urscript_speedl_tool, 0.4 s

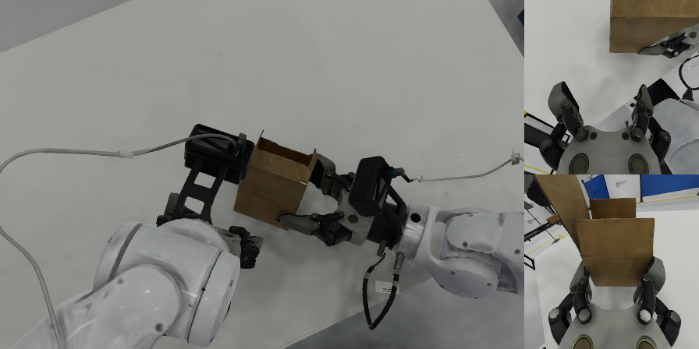R 43 823 185, -94 6 34, 35 29 89, 92. L -60 730 119, 11 94 32, 95 -1 -32, 102. Camera 908, 0 97 25, 100 0 0

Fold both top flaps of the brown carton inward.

speedl(in_tool([-0.049, 0.008, 0.004, 0.03, -0.07, -0.58]), a=5) # right
rq_move(45) # right
speedl(in_tool([-0.003, 0.004, 0.000, -0.03, 0.00, 0.00]), a=5) # left
rq_move(0) # left
